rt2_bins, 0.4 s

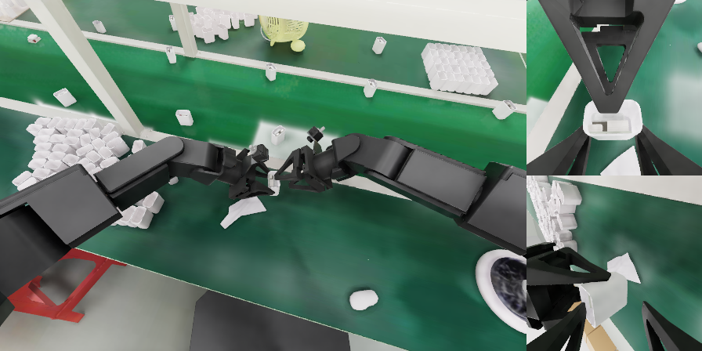R 484 -26 108, 0 76 -65, 1 -65 -76, 54. L 480 13 95, 0 -82 -58, -100 -1 1, 42. Base. Camera 218 24 593, 50 1 -87, 1 -100 0

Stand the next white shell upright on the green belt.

0 131 127 120 129 127 127 114 128 128 128 128 128 128 180 128 128 128
